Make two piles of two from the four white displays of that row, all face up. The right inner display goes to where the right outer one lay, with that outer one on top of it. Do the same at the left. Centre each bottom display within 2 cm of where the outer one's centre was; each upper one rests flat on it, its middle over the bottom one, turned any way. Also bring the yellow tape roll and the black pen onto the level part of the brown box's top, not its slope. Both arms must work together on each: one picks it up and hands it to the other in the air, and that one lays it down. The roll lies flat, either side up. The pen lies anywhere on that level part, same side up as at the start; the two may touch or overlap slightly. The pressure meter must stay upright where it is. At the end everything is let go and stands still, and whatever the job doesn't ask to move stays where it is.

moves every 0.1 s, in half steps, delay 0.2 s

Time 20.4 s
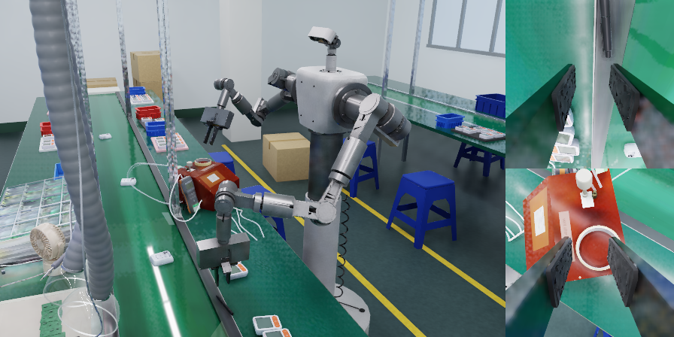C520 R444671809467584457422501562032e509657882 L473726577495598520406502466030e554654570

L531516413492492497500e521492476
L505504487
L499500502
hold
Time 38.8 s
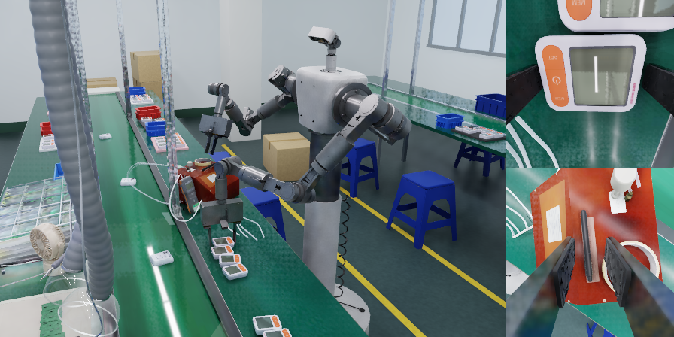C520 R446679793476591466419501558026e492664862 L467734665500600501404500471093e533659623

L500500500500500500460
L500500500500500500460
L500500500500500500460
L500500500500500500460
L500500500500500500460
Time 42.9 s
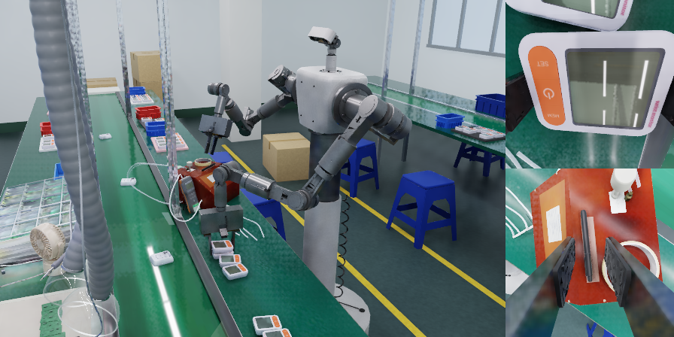C520 R446679793476591466419501558026e492664862 L468734648500600501404500471081e538664616

L500460500
L500474500
L498492499e495494490
hold
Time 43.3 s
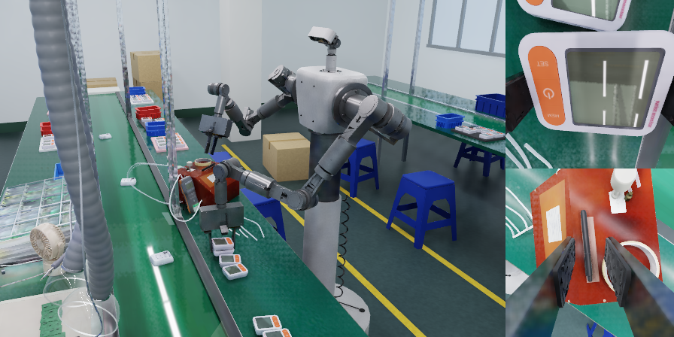C520 R446679793476591466419501558026e492664862 L468730648500600501404500472081e538663616

hold
L500508536e493496519
L498526603e478486556
L499528616e475480563
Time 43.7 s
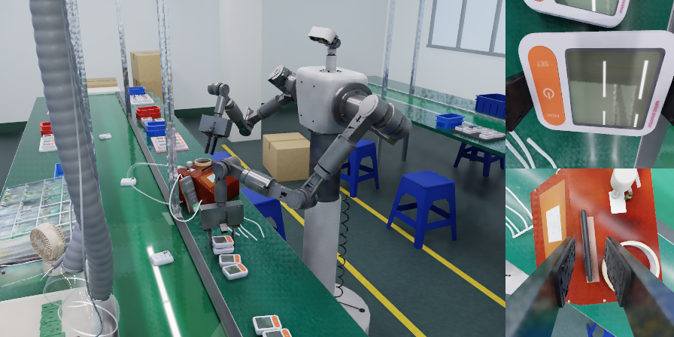C520 R446679793476591466419501558026e492664862 L468730650500600501404500472081e537662617

L499510563e488488534
L499500515
hold
hold
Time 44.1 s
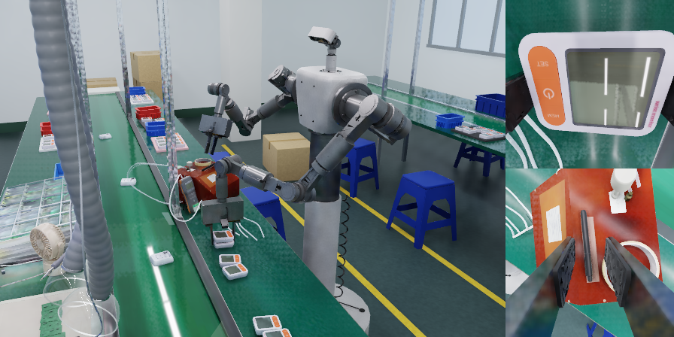C520 R446679793476591466419501558026e492664862 L468734667500600502404500472082e534660625

hold
L500500500500500500514
L500502500500500500513
L500456500500500500509
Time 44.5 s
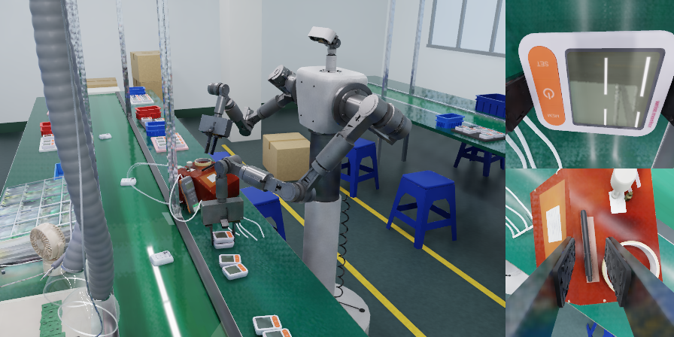C520 R446679793476591466419501558026e492664862 L468734667500600501404500472083e533660625

L500410500e489486507
L507398475e494492492
L517404453
L512448466
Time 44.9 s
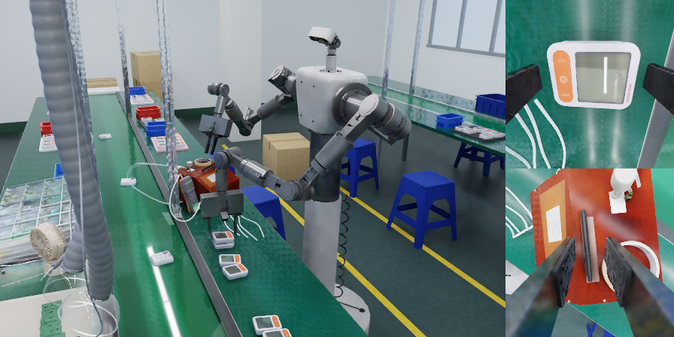C520 R446679793476591466419501558026e492664862 L468722665500600501404500472095e532658624

L501488490
hold
hold
hold
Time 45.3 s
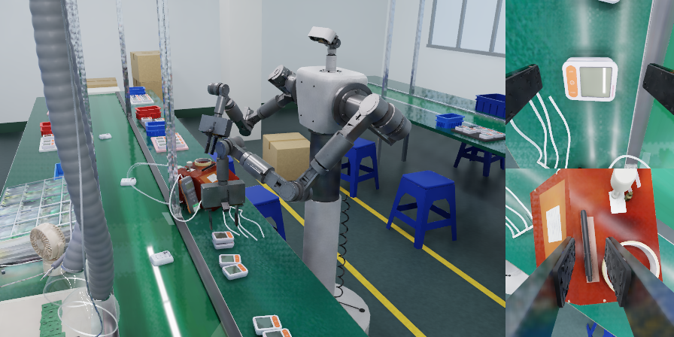C520 R446679793476591466419501558026e492664862 L469712659499600501404500472095e534659619

L510522448503494499500e522522467
L535566322505478498500e578564400
L568592217501466498500e626584354
L553558315496478499500e586550407
L541530385496488501500e555524445
L521512442497494501500e532512471
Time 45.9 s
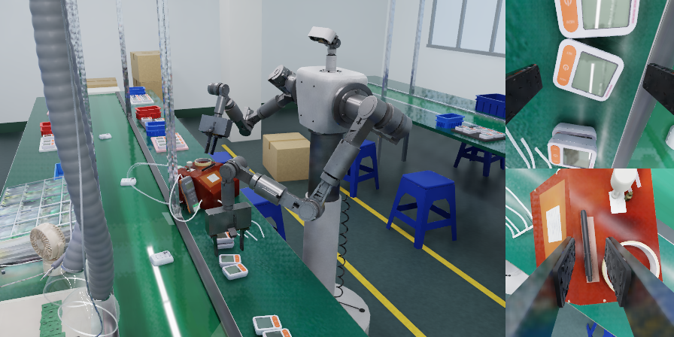C520 R446679793476591466419501558026e492664862 L477725624500600502409501458095e547668603

L513508470
hold
hold
hold
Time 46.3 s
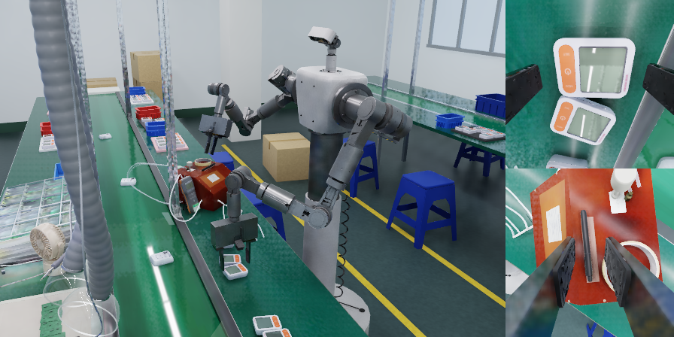C520 R446679793476591466419501558026e492664862 L482727612501600500411501454094e553671597

L497514501e504504501
L497544501502504501500e511510506
L498552499e515512505
L502528501e508508503
L500506500
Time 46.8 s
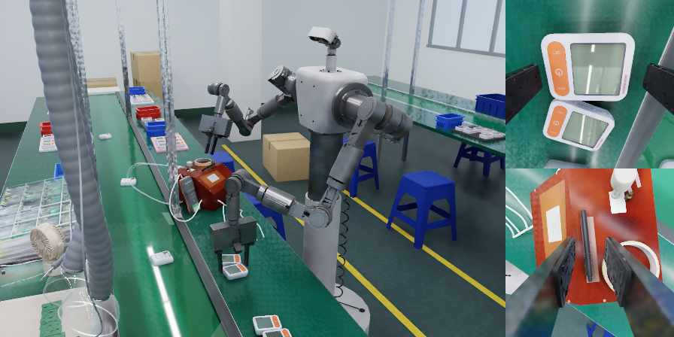C520 R446679793476591466419501558026e492664862 L480732613499600501410500456094e554672597

hold
hold
hold
L500500500498500499460
L500500500498500499460
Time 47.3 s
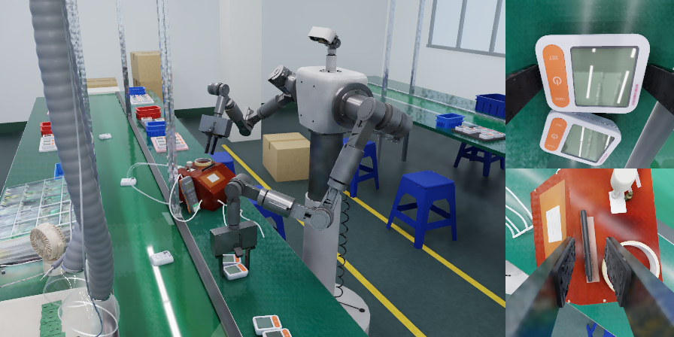C520 R446679793476591466419501558026e492664862 L481735613500600501410501456094e555673597

L500500500500500500460
L502500501500500500460
L500500500500500500460
L500460500
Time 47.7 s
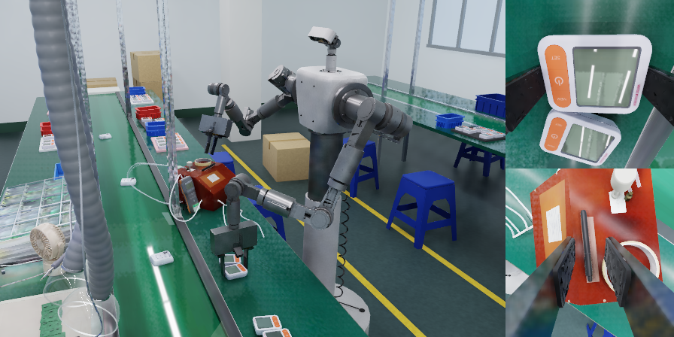C520 R446679793476591466419501558026e492664862 L481735613500600501410500456081e555672597

L500422500
L498446499
L498486499
hold
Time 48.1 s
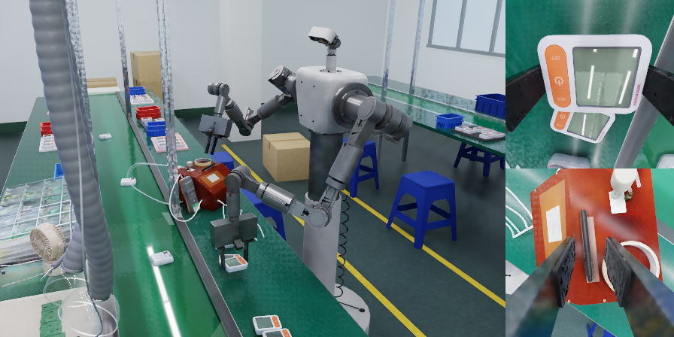C520 R446679793476591466419501558026e492664862 L481726612500600501410500456081e553671597

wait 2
L494504523500514500490e493500513
L480512576500544500490e476496538
L469516612500564500490e464492555
L476512593500554500490e471492547
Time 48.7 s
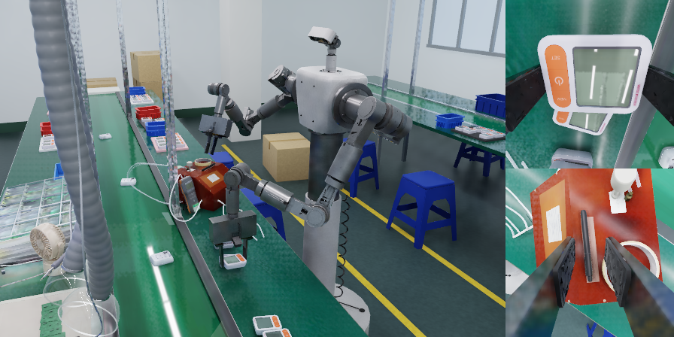C520 R446679793476591466419501558026e492664862 L480726617500600501407500464081e551670599

L489504543500524500490e488496521
L499500510
hold
hold
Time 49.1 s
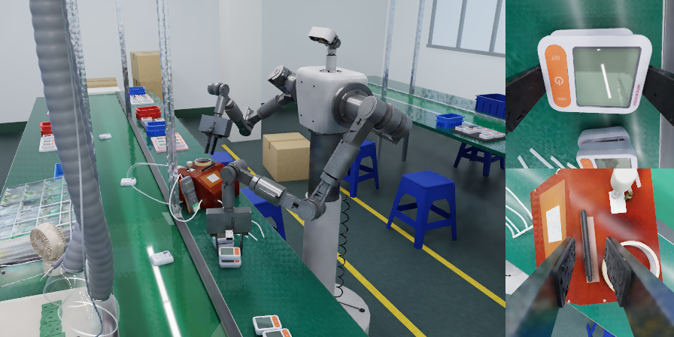C520 R446679793476591466419501558026e492664862 L476728633500600502400500494081e546669607

hold
L500502500500500500514
L500504500500500500513
L500502500500500500509
hold
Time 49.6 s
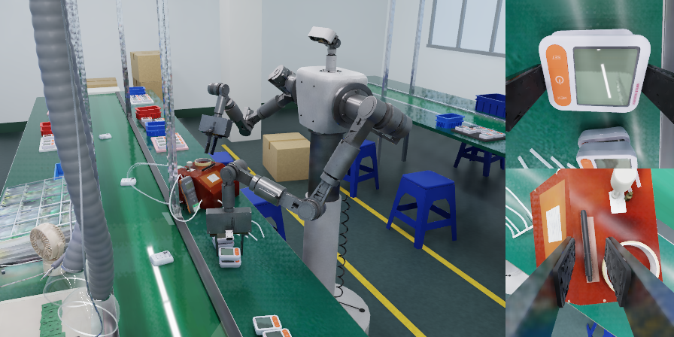C520 R446679793476591466419501558026e492664862 L476728633500600502400500494090e546669607

hold
hold
L500514500e506504502
L500538500e511510504
L498542499e511510504
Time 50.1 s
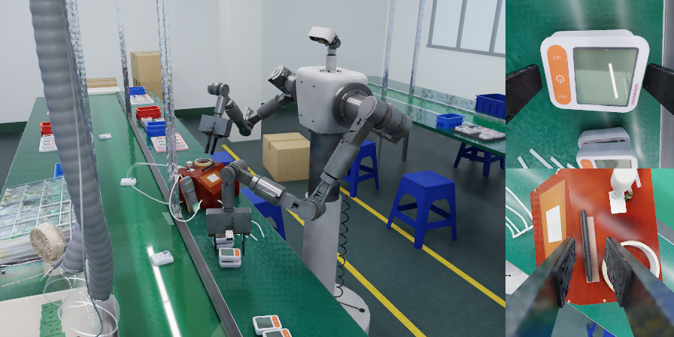C520 R446679793476591466419501558026e492664862 L475728632500600501400500493094e546669607

L502524501e508506503
L500506500
hold
hold
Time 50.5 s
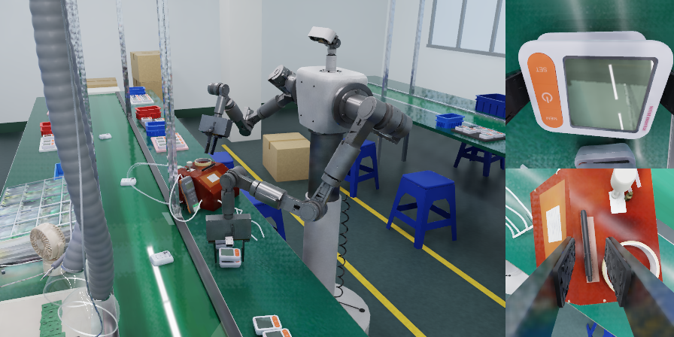C520 R446679793476591466419501558026e492664862 L475734632500600501400500493094e547670607

hold
L500500500500500500460
L500500500500500500460
L500500500500500500460
L500500500500500500460
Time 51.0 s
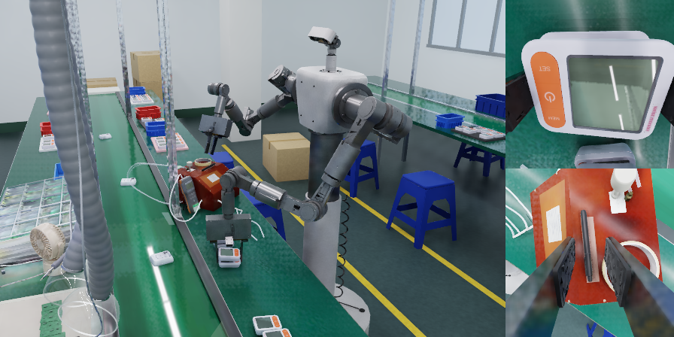C520 R446679793476591466419501558026e492664862 L475734632500600501400500493082e547670607

L500500500500500500460
L500480500
L500460500
L500472500
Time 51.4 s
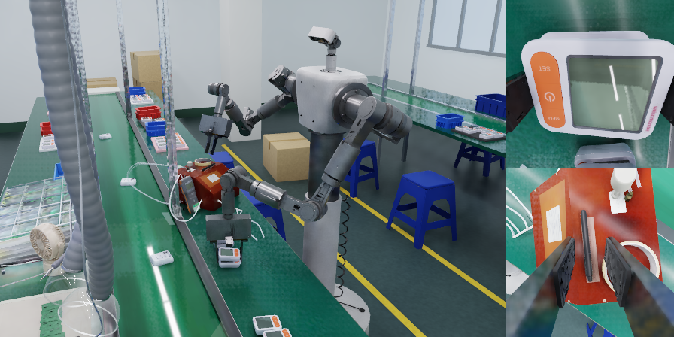C520 R446679793476591466419501558026e492664862 L476734632500600501400500493082e547670607

L500490500
hold
hold
hold
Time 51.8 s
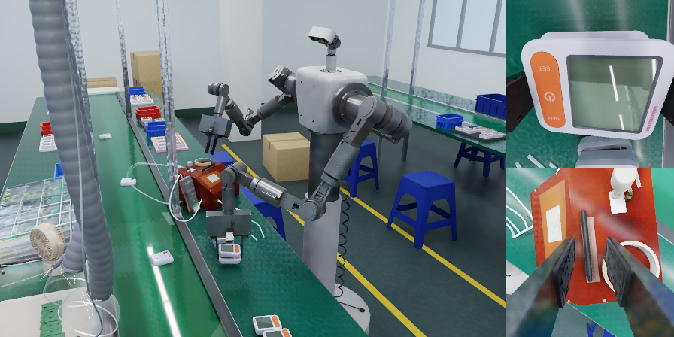C520 R446679793476591466419501558026e492664862 L476730632500600501400500493082e547670606

L509510463e517508483
L527526393e547520451
L534528374e552520444
L522516431e530512470
L505504485
hold
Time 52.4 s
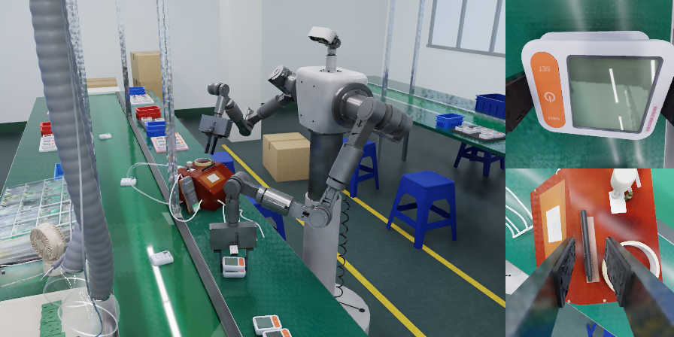C520 R446679793476591466419501558026e492664862 L481734614501600500400501493082e554672599

hold
hold
L500502500500500500514
L499502502500500500513
L499456502500500500509
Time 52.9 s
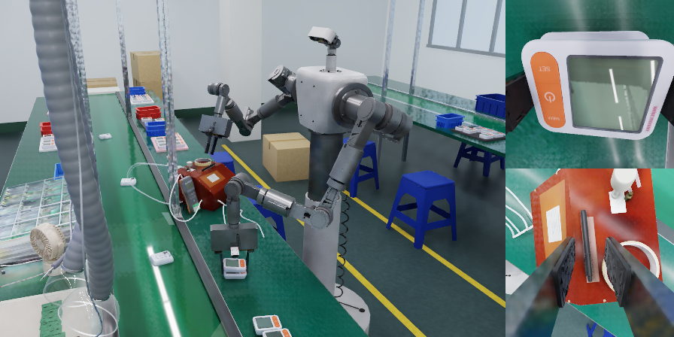C520 R446679793476591466419501558026e492664862 L481734613501600501400501493083e554673599

L500410500
L496396499
L498404499
L498446499
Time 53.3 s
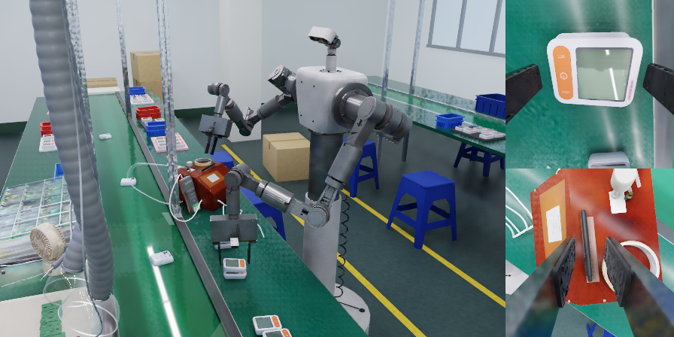C520 R446679793476591466419501558026e492664862 L481723613501600501400501493095e551670598

L498484499
hold
hold
hold
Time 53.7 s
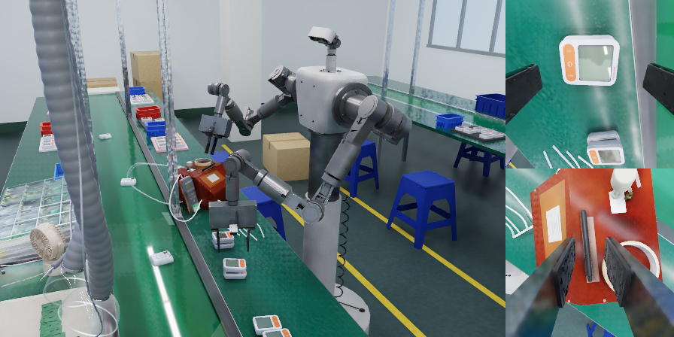C520 R446679793476591466419501558026e492664862 L480712613500600501400500493095e547667598

hold
hold
hold
hold
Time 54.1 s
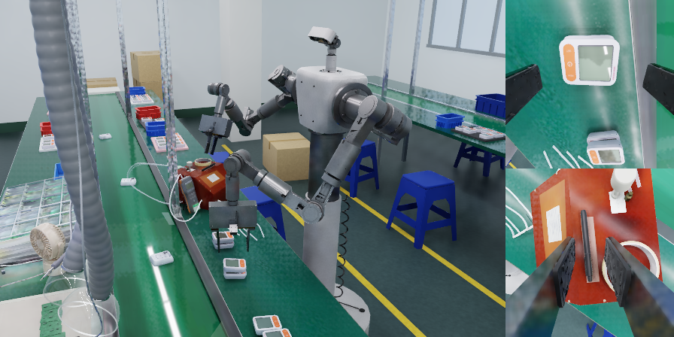C520 R446679793476591466419501558026e492664862 L480712613500600501400500493095e547667598

hold
hold
hold
hold
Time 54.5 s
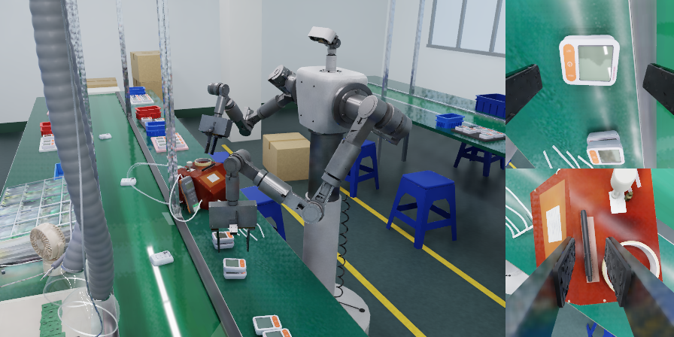C520 R446679793476591466419501558026e492664862 L480712613500600501400500493095e547667598

hold
